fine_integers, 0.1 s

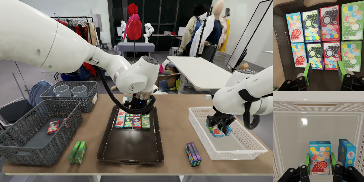R 455 -429 18, 8 1 -100, 5 -100 0, 45. L 495 10 70, 17 17 -97, 0 -98 -17, 57. Camera -17 0 532, 86 0 -51, 1 -100 0
45543,-42859,1832,-31347,-861,-1298,4498,49510,1004,7000,-29569,271,-2540,5725

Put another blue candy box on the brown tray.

45556,-42260,4125,-31330,-874,-1315,4424,49340,3697,7906,-29714,130,-2539,5803
